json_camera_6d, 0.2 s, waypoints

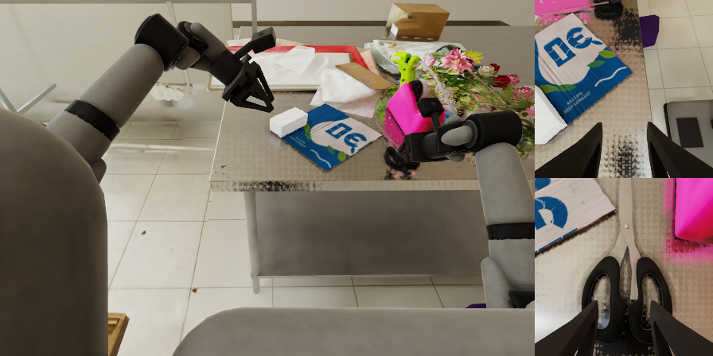R 364 -69 680, -8 3 100, 99 -6 8, 40. L 2 -162 567, 74 49 46, -5 73 -69, 36. Base. Camera 482, 0 -69 -72
{"right": {"position": [0.364, -0.069, 0.680], "rotation": [-0.067, -0.997, 0.025, 0.995, -0.065, 0.081], "gripper": 0.040}, "left": {"position": [0.002, -0.162, 0.567], "rotation": [0.668, -0.488, -0.562, -0.048, 0.725, -0.687], "gripper": 0.036}, "base": [0.000, 0.000, 0.000]}

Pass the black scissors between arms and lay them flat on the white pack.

{"right": {"position": [0.365, -0.066, 0.697], "rotation": [-0.073, -0.997, 0.037, 0.994, -0.069, 0.089], "gripper": 0.040}, "left": {"position": [0.001, -0.163, 0.567], "rotation": [0.668, -0.490, -0.561, -0.041, 0.728, -0.684], "gripper": 0.035}, "base": [-0.001, 0.000, 0.000]}
